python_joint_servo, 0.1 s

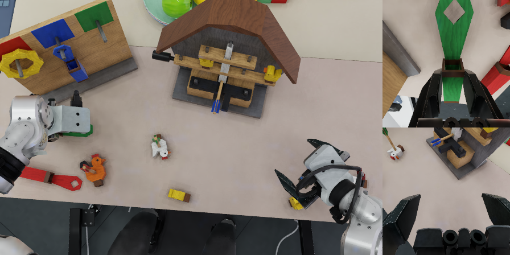R joints 3 -64 -36 -21 33 43 62, 261 -237 142, 59 54 -60, 72 -69 8, 82. L joints -82 74 -80 6 -4 35 -77, 299 259 59, 4 13 -99, -99 -13 -5, 25. Camera 141 -49 820, 24 2 -97, 7 -100 0
right.servo_j([0.045, -1.123, -0.622, -0.361, 0.580, 0.757, 1.085])
right.gripper.move(0.082)
left.servo_j([-1.437, 1.296, -1.399, 0.102, -0.073, 0.608, -1.342])
left.gripper.move(0.025)

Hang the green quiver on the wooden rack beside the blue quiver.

left.servo_j([-1.401, 1.331, -1.283, 0.014, -0.218, 0.766, -1.227])
left.gripper.move(0.000)
